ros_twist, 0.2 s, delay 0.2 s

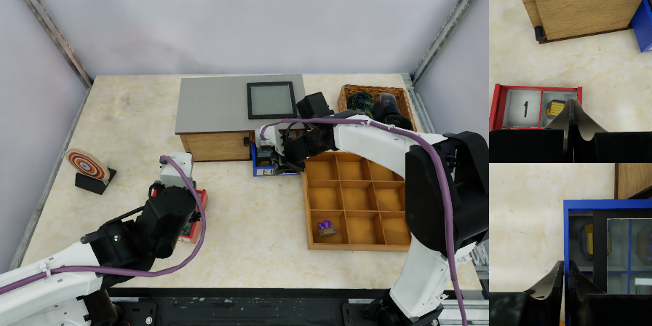R 355 -70 50, 0 72 -70, 100 3 3, 4. L 259 130 130, 89 -12 -43, -13 -99 -1, 0. Camera -5 -5 709, 50 2 -87, 0 -100 -2

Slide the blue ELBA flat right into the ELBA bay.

right_twist: {linear: {x: -0.012, y: -0.017, z: 0.026}, angular: {x: 0.00, y: 0.04, z: 0.01}}
right_gripper: {position: 0.019}
left_twist: {linear: {x: 0.000, y: 0.000, z: 0.000}, angular: {x: 0.00, y: 0.00, z: 0.00}}
left_gripper: {position: 0.000}
